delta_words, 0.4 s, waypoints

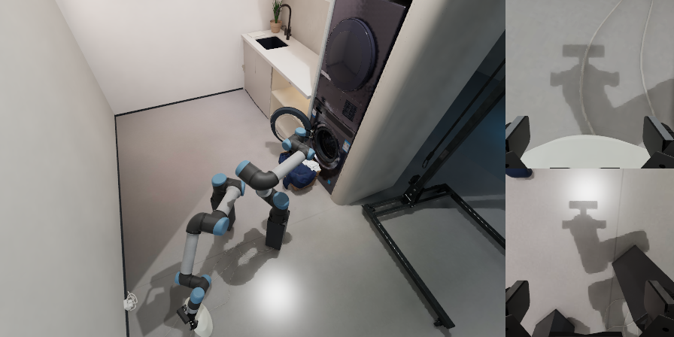R 321 1327 1265, -2 100 -3, 45 -1 -89, 85. L -418 1769 277, -34 87 -36, -72 0 69, 85. Camera 2073, 0 74 67, 100 0 0

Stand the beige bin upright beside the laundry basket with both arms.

R right 0 L down 18 tipaway 0
